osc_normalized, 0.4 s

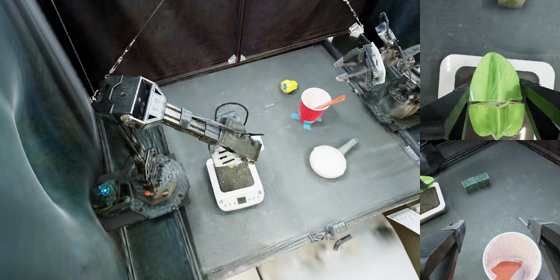R 64 -158 252, 39 86 -33, 86 -47 -18, 59. L -13 221 95, 49 1 -87, 3 -100 0, 39. Camera -387 427 886, 48 -18 -86, -35 -94 0

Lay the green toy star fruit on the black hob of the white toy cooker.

[0.000, 0.000, 0.000, 0.000, 0.000, 0.000, -1.00, -0.228, -0.034, -0.139, 0.000, 0.000, -0.003, 1.00]
